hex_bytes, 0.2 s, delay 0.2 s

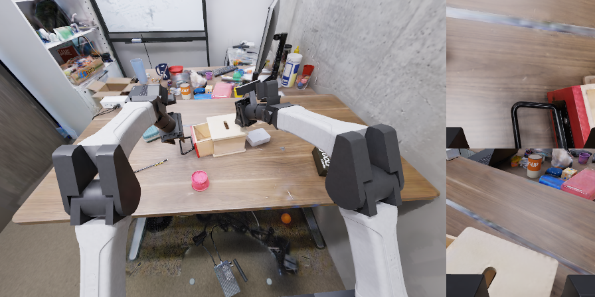R 63 420 555, -53 46 72, 80 -1 60, 20. L -187 467 481, 8 83 55, 98 -17 12, 37. Camera 542, -1 73 69, 100 1 0

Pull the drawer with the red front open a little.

800800800800800800BAB7D67F08AF7FE80C8017CA
